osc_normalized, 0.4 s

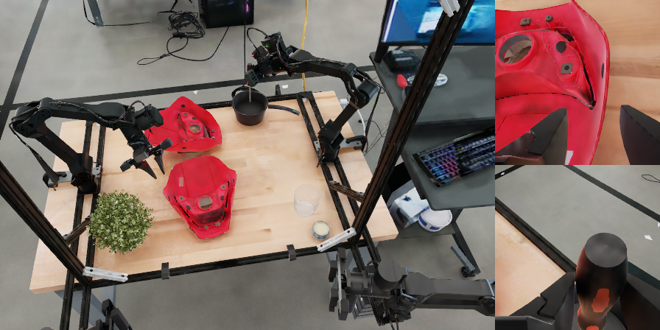R 282 -194 247, 60 56 -57, 69 -72 2, 23. L -95 176 168, -55 -37 -75, -19 93 -32, 26. Camera -888 5 1172, 61 -10 -79, -16 -99 0

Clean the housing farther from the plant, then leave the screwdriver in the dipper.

[-0.094, 0.033, 0.153, 0.028, 0.112, 0.075, 1.00, 0.187, -0.016, 0.129, -0.023, 0.010, 0.339, 0.34]
